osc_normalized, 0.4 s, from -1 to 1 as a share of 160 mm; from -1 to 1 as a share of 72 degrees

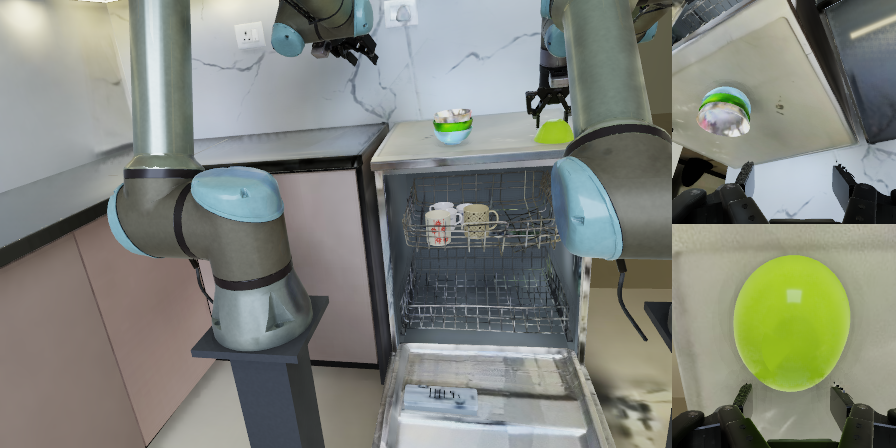R 878 -221 -597, 25 0 -97, 0 100 0, 66. L 753 264 -365, 68 -36 -64, 47 88 0, 66. Camera -564 -4 -329, 90 28 -34, 25 -96 -12

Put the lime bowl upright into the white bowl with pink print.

[-0.270, -0.003, -0.023, 0.000, 0.000, 0.000, -0.51, 0.000, 0.000, 0.000, 0.000, 0.000, 0.000, -0.51]
